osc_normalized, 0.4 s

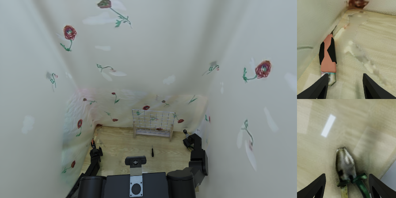R 450 -439 47, 18 8 -98, 39 -92 0, 59. L 434 421 51, 83 26 -50, 27 -96 -5, 47. Camera -113 -55 1347, 66 -2 -75, -4 -100 -1

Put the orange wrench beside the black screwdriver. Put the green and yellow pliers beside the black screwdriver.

[0.000, 0.000, 0.000, 0.000, 0.000, 0.000, -0.19, -0.003, 0.077, -0.011, -0.045, 0.015, 0.080, 0.05]
